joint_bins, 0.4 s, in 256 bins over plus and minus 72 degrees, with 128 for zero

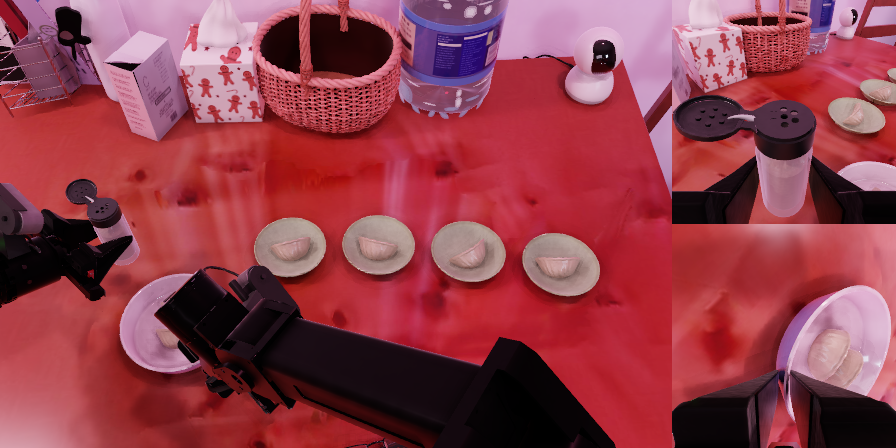R joints 56 136 104 -24 5 95, 319 179 26, 36 42 -83, 52 65 55, 10. L joints 17 105 50 19 51 28, 441 309 102, 72 -59 -37, -62 -78 3, 38. Camera 8 -18 708, 60 6 -79, 6 -100 -3

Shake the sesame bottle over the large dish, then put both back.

128 128 128 128 128 128 0 118 101 96 141 114 117 1
